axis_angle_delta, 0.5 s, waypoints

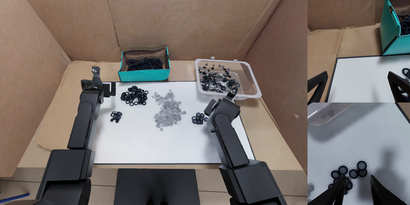R 458 -263 69, 29 -23 -93, -62 -78 0, 40. L 614 282 105, 84 12 -52, 3 -98 -17, 99. Base. Camera 218 26 605, 50 -1 -87, -1 -100 0

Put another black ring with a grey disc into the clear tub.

right position: 0.4 -1.4 -5.5; rotation: 0.45 0.71 -0.54 2.1; gripper: 4.1
left position: 0.0 0.0 0.0; gripper: 10.0
base: 0.0 0.0 0.0
